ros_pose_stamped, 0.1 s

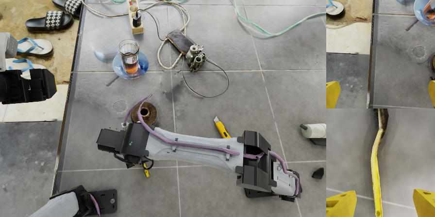R 137 124 41, 2 0 -100, 29 -96 1, 60. L 275 366 306, 48 0 -88, 2 -100 1, 94. Camera 53 90 685, 36 -7 -93, -9 -100 4
right_pose: {position: {x: 0.1369, y: 0.1242, z: 0.0413}, orientation: {x: 0.989, y: 0.145, z: 0.008, w: 0.001}}
right_gripper: {position: 0.0602}
left_pose: {position: {x: 0.2752, y: 0.3660, z: 0.3063}, orientation: {x: 0.969, y: 0.010, z: 0.249, w: 0.004}}
left_gripper: {position: 0.0943}

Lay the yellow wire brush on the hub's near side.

right_pose: {position: {x: 0.1449, y: 0.0847, z: 0.0834}, orientation: {x: 0.994, y: 0.105, z: 0.012, w: -0.011}}
left_pose: {position: {x: 0.2752, y: 0.3659, z: 0.3064}, orientation: {x: 0.968, y: 0.010, z: 0.249, w: 0.004}}
left_gripper: {position: 0.0944}
